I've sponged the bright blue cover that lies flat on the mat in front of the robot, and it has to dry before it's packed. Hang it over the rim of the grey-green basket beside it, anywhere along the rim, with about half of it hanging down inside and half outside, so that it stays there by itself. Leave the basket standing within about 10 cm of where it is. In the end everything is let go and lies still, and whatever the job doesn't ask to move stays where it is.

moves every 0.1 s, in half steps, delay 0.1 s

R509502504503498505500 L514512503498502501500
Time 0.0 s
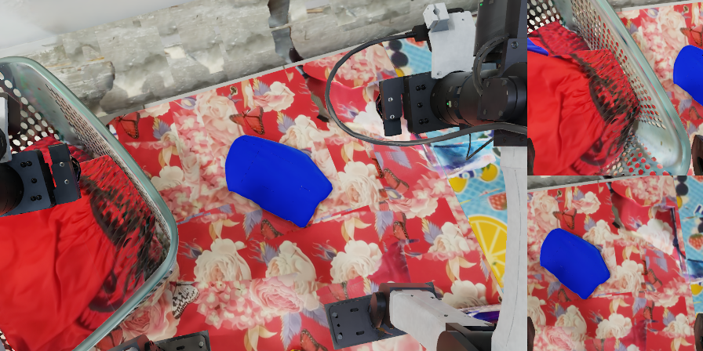C572 R550627317488587547598502520098 L426629291492589545598499520098

R517502506508496510500 L530524505497504503500
R537506518518488525500 L571556514494510509493
R551502527532482537500 L600574519494514515493
R555494535544474546500 L616582523495514519491
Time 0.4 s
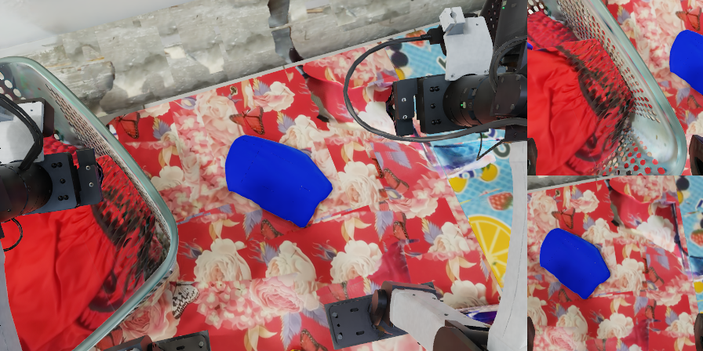C572 R557631317484587547598508517098 L434638292495592539599500512093

R544482540554464549500 L610582530498508522494
R536476544558460550500 L602582536500504523492
R538480547559458552500 L603586541500502523494
R536486544555460551500 L604594545498502522492
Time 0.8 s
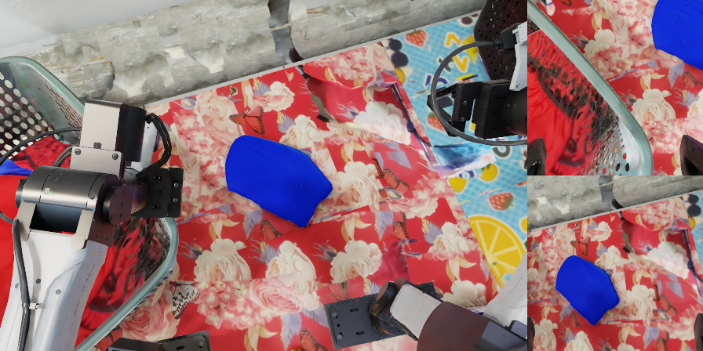C572 R570633321464572560593527524098 L457654293492594532599510495083

R536484538554464549500 L608598546499502520495
R523478531549468541500 L610598544499504520492
R517468521546474538500 L613598543499506518494
R503456511538480528500 L615598542497508520492
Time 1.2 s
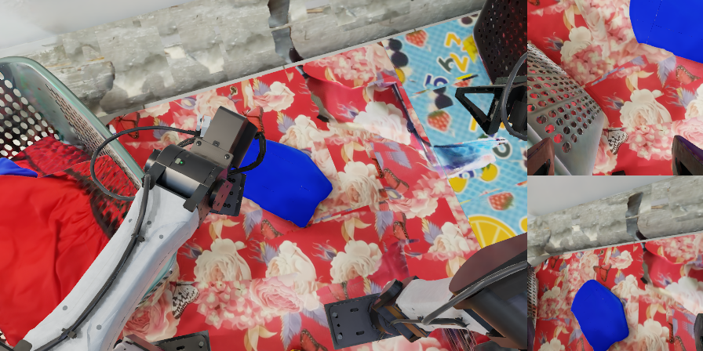C572 R580638328443551565582540541098 L477672298484595526596521484072

R497452505531486524500 L619594543498510518495
R490454499522492518500 L626584548500510516492
R488460499515496516500 L630582549500512515494
R490466498511498515500 L629586545498514516492
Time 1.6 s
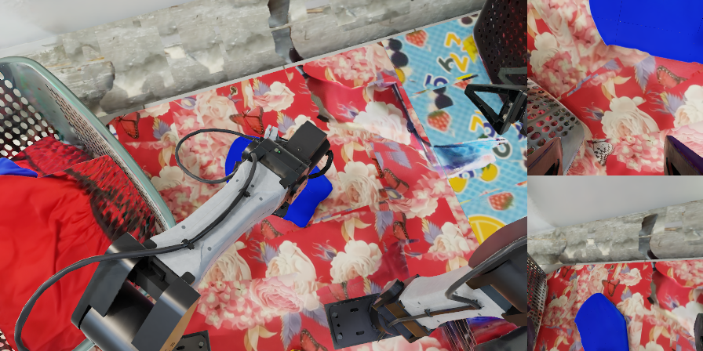C572 R582636330436540566576539551098 L497691302477595521592528472062

R492470498509500515500 L625590538496514517495
R492470498506500516500 L616596531493516521492
R492472498504500516500 L606602521488516524494
R494476499505500514500 L574610508487514526494
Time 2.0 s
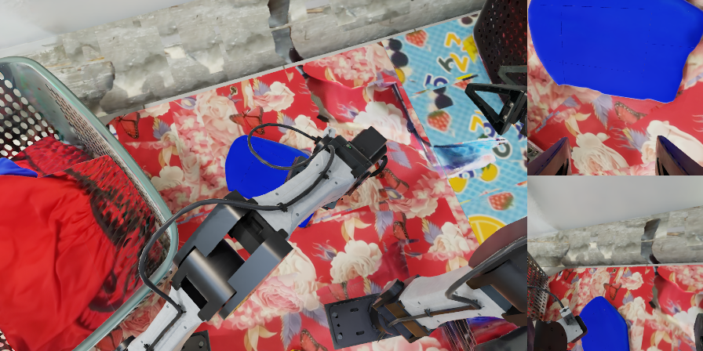C572 R581635329435537566575539553098 L521709310476595522587531462052

R494484499501500511500 L546614497487512528500
R497492497500500506500 L509608488487506526500
L495598488491504520500
L483578487494502517500
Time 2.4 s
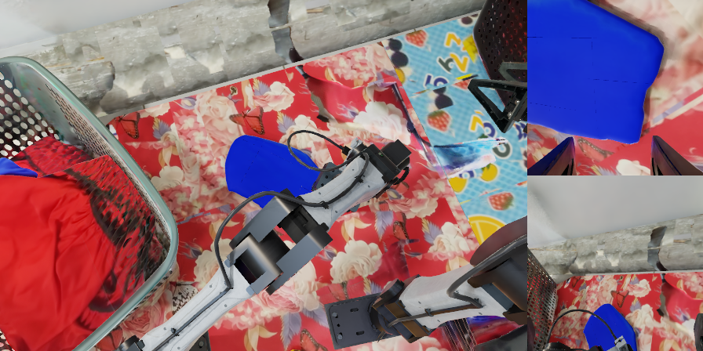C572 R580632329433533567573542553098 L533729312472594519583534456048

L484564490497502514500
L492544498500502508500
L498532501502502507500
L499516504503502505500
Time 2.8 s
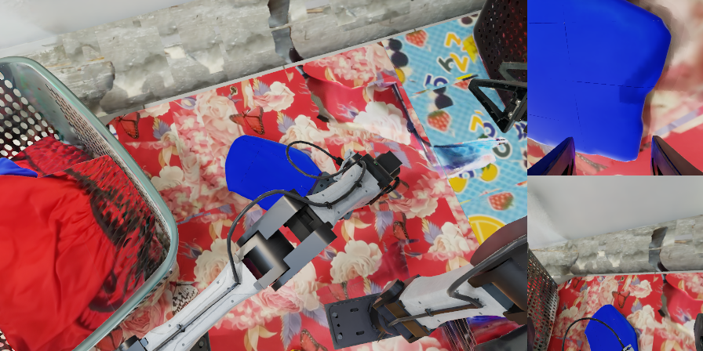C572 R580632329433532567573542554098 L531739310468593516582536455048

L499510504502502507500
L498506501502502507500
L494506499502502509500
L491506496502502509500
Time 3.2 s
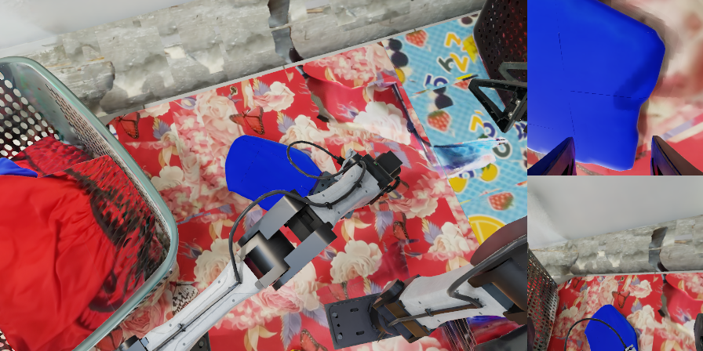C572 R580632329433532567573542554098 L532740311469594517582535455048

L491506496502502509500
L491506496500502508500
L493504494499500506500
L493500494
